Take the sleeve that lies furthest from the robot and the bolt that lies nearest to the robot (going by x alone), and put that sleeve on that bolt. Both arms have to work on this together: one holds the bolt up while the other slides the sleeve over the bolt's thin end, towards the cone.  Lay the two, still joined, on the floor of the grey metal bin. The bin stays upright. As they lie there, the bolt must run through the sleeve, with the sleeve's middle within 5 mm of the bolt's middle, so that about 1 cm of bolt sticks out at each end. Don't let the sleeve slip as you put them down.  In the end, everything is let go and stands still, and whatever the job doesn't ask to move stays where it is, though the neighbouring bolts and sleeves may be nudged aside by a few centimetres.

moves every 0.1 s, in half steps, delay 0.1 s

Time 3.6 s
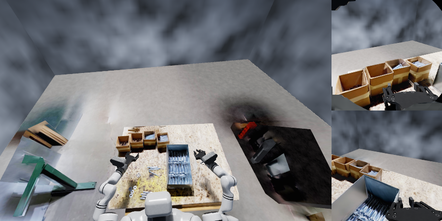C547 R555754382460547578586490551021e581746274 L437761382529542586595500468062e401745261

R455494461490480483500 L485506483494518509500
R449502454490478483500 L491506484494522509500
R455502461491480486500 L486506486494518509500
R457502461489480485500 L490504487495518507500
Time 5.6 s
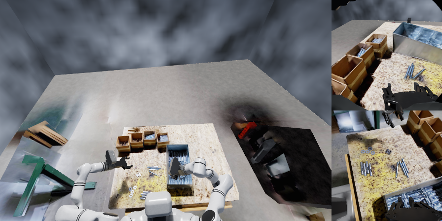C547 R507757339462591518524491597021e576718316 L430768366564565541548508412062e380718280

R452502464491480486500 L496502488495520507500
R451514466492484488500 L496502490495518507500
R449528460491484490500 L496502490496518505500
R447534460493484491500e446494517 L496502490496518505500
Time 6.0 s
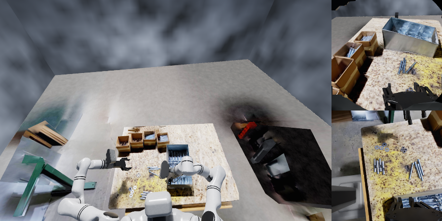C547 R498760331470595507510496599021e566712323 L429769363566570529534507406062e381715287

R464522473496490494500e466490510 L499500493497512503500
R469530481 L496500494496512505500
R466550482498498499500 L494504489495516507500
R460560476496496499500 L494502489495518507500
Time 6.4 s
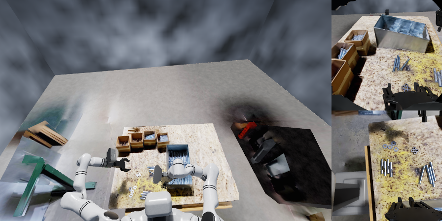C547 R490767326474596503505499600021e559712325 L429770361566572520523505403062e383712293

R472540483 L496500494499512504500
R474540483 L496500494499512504500
R471554486 L494504489496518505500
R467560480 L496504490495518507500
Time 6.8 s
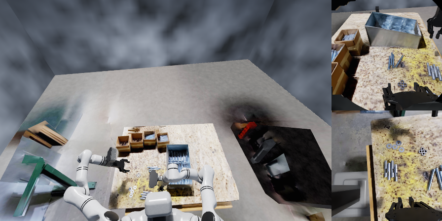C547 R485777323474597502503499600021e554718323 L428771359565575511512504401062e385709299

R475542486 L500500494496512505500
R479536487 L500500494497510503500
R480536490 L499502493497510503500
R483532489 L500502494499510504500
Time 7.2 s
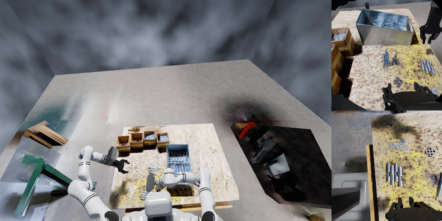C547 R480786320474597501503500600021e551723321 L427771357564577503503502400062e389706305

R486524492 L501502496499508502500
R488520493 L500502496497506501500
R490518494 L500502496497504501500
R491516494e499494504 L501500498499504502500
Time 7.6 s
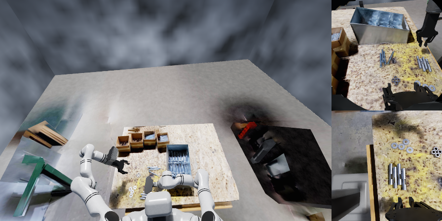C547 R477791319474597501503500600021e550726319 L426772356563578499498501400062e391704308

R493514495e500490506 L501502498499504502500
R496510500 L501502498499504502500
R496512500 L500502496497504501500
R496510499
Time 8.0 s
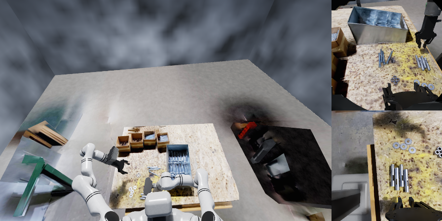C547 R476794318474597501503500600021e549725320 L426772355562579497495500400062e392704309

R497504497
hold
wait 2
R492518510
R486532518500504500500
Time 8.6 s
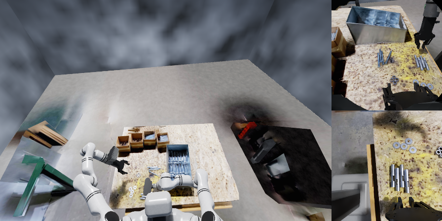C547 R475795318474597501503500600021e549726319 L426772355561579496494499400062e393703311

R489534517
R489528511
R492524510e496492505
R493520506e497488507
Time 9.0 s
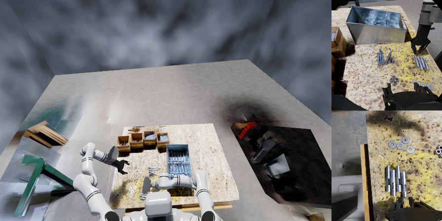C547 R473800321474597502505500600021e547727318 L426772355561579496494499400062e393703311

R496512509
R497510507500502500500
R495512502
R494514498
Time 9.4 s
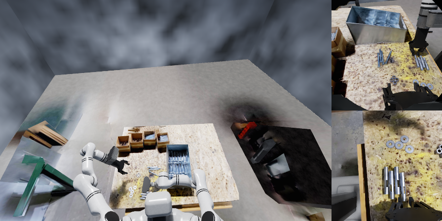C547 R472804323474597502506500600021e547726319 L426772355561579496494499400062e393703311

R494514498e495490507
R496510499e496486509
R499502504
R501500503
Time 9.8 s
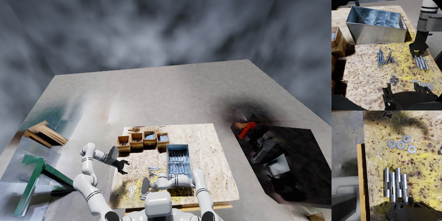C547 R470806322474597501505500600021e546725320 L426772355561579496494499400062e393703311

hold
hold
R502500501500500500478 L500500500500502500474
R502500501500500500478 L500500500500502500474
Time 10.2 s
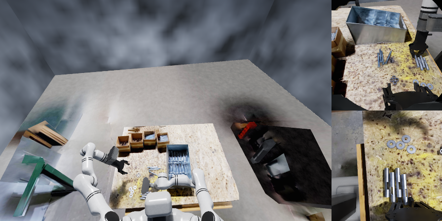C547 R471806322474597502505500600018e546725320 L426772355561579496494499400058e393703311

R502500501500500500486 L502500501500500500483
R500500500500500500486
R500500500500500500486
hold
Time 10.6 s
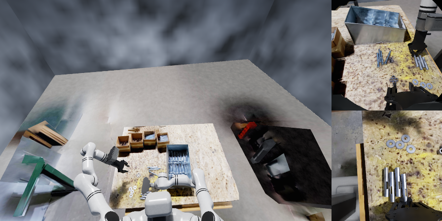C547 R471806323474597502506500600014e546725320 L426772355561579495493499400036e394703311

hold
R500472500 L521508506502504505500
R500444500 L541518510503508510500
R507430509 L546522508503512510500
R521432517501496503490 L536522506503510510500
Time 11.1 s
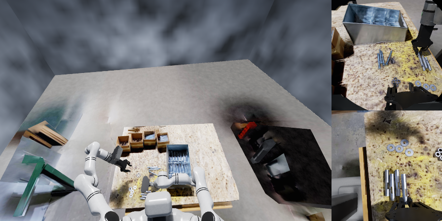C547 R471799322474596501506500600014e547722322 L431774356558581494491500400036e394705311

R526436521 L534518507503508508500
R533440526501496503490 L535518505503508508500
R538442530502494505490 L535518505501508509500
R542446534501496507490 L536516506501510509500
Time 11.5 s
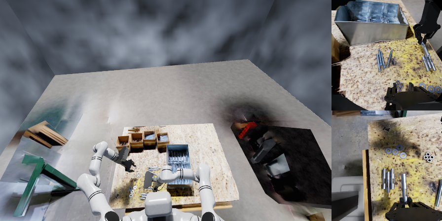C547 R476786326471596500502500600014e552715324 L438778358552585493486501401036e396707312

R528470522 L524510505502506505500
R528470522499498502490 L524510505502506505500
R533456524499494504490 L526516506501506509500
R542446536500496504490 L536516506501508509500
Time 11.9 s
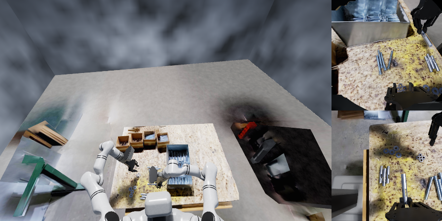C547 R481777330467595499498500600014e560711325 L443781359548587491482500402036e400708314

R544450537500498506490 L538516507501510507500
R544452541501498507490 L536518508501510507500
R546456542500498506490 L536518508503508508500
R543466549499498508490 L536520508501506507500
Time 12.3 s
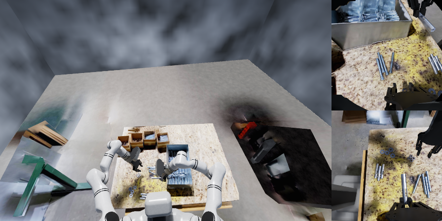C547 R489767338463593498494500600014e569706324 L450784360542590490476500403036e406709318

R542476558498502510490 L535520505501508507500
R543480560498504510490 L535522505501506507500
R541482559498502510490 L533524504500504504500
R540486561498502510490 L529528503500504504500
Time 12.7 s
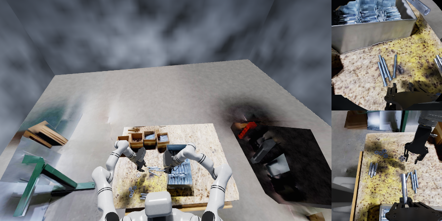C547 R497761349456590497493499600014e575704322 L456789362538592489473500404036e411710320

R535488557498504510490 L525526503
R522492537500504506490 L519516501
R519494529498502506490 L513516501
R517494528498498506490 L508516501
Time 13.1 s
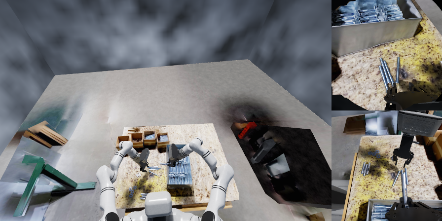C547 R503759359451587497494500600014e576703322 L461793362536593489471500404036e416711322

R517494528499502504490 L509516499
R511492522500500504490 L508512501
R510494519 L506512500
R509494514499500504490 L506510500
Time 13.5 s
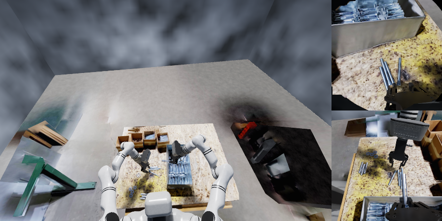C547 R506758364448586497494500600014e575702322 L463795362536593489472500404036e418712322

R506494511 L504508500
R506496511499502502490 L504506501
R506496513501500503490 L502508501
R506496513 L504508500
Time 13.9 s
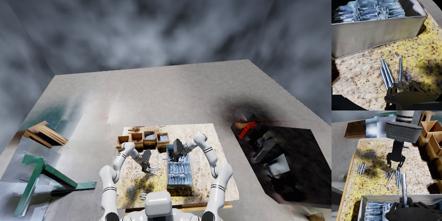C547 R508758367447585497494500600014e574701323 L464797362536593489472500404036e419713322

R504496506 L502504501
hold
hold
hold
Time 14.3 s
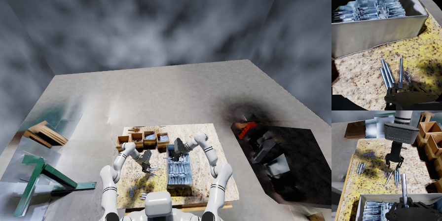C547 R509757368446584497494500600014e573701323 L464797362536593489472500404036e419713322

hold
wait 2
L514510491500500500485
L527518487500500500485
L527518485500502500490
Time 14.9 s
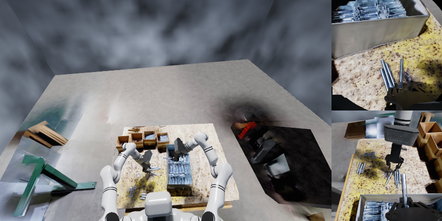C547 R509757368446584497494500600014e573700323 L466799362536593489472500404027e420714322

L520518488
L516518491
L514516493
L511512494
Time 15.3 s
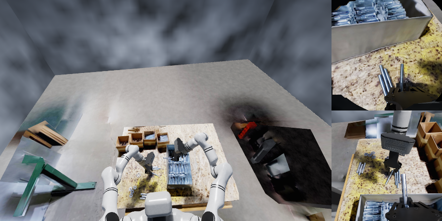C547 R509757368446584497494500600014e573700323 L470802360535593489471500404021e421716321

L506512496
L503514497
L503516497
L503514497
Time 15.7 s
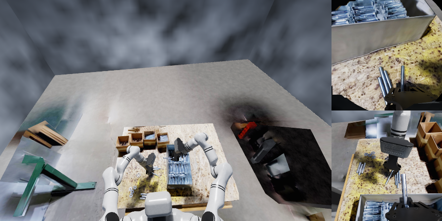C547 R509757368446584497494500600014e573700323 L471804359536593489471500404021e422718321

L501508498
hold
hold
hold
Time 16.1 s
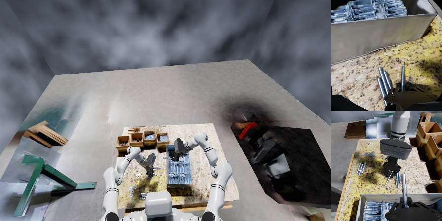C547 R509757368446584497494500600014e573700323 L471806359536593489471500404021e422718321

L500502500500498500479
L500504500500498500479
L501502496500488500490
L502498494500474500491
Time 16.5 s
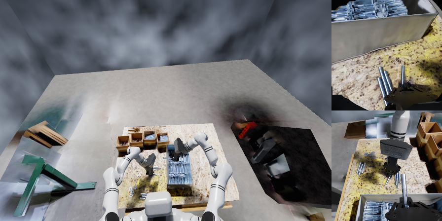C547 R509757368446584497494500600014e573700323 L472806359536593490473500404009e421719320

L496500494500472500491
L493500495503472499491
L496502494503472499491
L496504494500472500491
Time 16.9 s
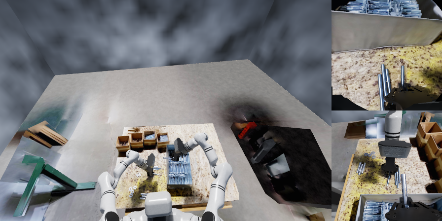C547 R509757368446584497494500600014e573700323 L472806358538593498495500400009e414723315

L495504496500484500491
L494502498
L494502498
L494502498
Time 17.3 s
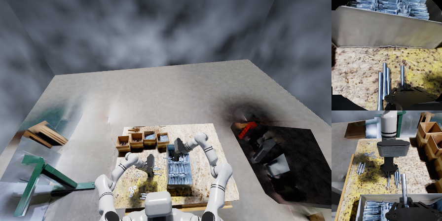C547 R509757368446584497494500600014e573700323 L473806358538592502504500400009e411725313

L494502498
L494502498
L494502498
L494502498
L496502499
L496502499
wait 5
L498500499499500502514
L498496499499500502512
L489494500500502489510
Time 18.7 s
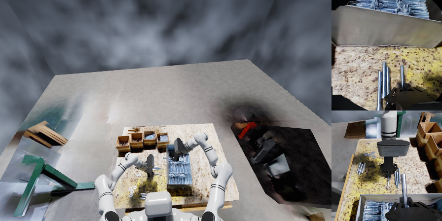C547 R509757368446584497494500600014e573700323 L472806357538593501504499400014e410725312

L484492507501504475500
L480494507500500472500
L485496505501500477500
L491496505499500480500
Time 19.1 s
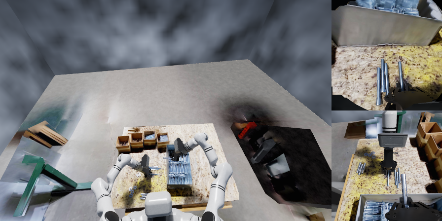C547 R509757368446584497494500600014e573700323 L468805357550587500500500400020e407727309

L491496505499498480500
L493496506499500480500
L494498504499500480500
L498498506499500487500
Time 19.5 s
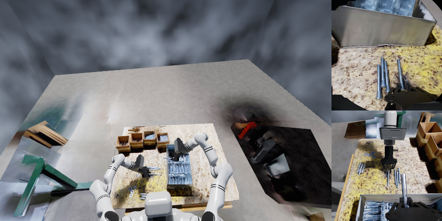C547 R509757368446584497494500600014e573700323 L465805357561579498498500400020e406728307

L502498505500498494500
L505498504
L505498504
L504498506
